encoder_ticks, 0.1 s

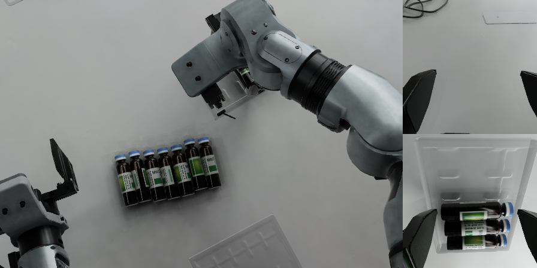R joints -82 -35 66 43 -6 20 74, 361 -149 30, 5 0 -100, 100 6 5, 76. L joints -16 9 6 -21 -8 40 -5, 358 155 71, 94 -10 -32, -10 -99 3, 82. Camera 153 8 848, 17 -8 -98, -44 -90 0
1117,1653,2804,2536,1975,2273,2887,76,1863,2152,2120,1805,1957,2506,1992,82

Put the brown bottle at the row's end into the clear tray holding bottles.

1102,1615,2797,2464,1982,2315,2921,74,1863,2152,2120,1805,1957,2506,1992,82
